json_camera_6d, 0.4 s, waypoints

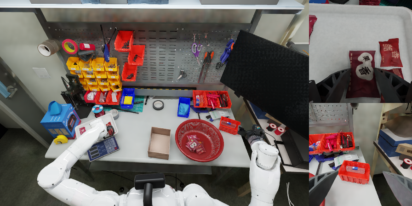R 603 159 1004, 24 -31 92, 97 18 -19, 77. L -396 225 1191, -24 26 93, 86 -40 33, 40. Camera 1120, -2 -67 -74
{"right": {"position": [0.603, 0.159, 1.004], "rotation": [0.109, -0.931, -0.348, 0.965, 0.183, -0.187], "gripper": 0.077}, "left": {"position": [-0.396, 0.225, 1.191], "rotation": [-0.458, -0.880, 0.131, 0.856, -0.396, 0.331], "gripper": 0.040}}

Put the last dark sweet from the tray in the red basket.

{"right": {"position": [0.603, 0.159, 1.004], "rotation": [0.111, -0.931, -0.347, 0.965, 0.185, -0.188], "gripper": 0.077}, "left": {"position": [-0.393, 0.214, 1.174], "rotation": [-0.452, -0.884, 0.118, 0.858, -0.394, 0.329], "gripper": 0.000}}
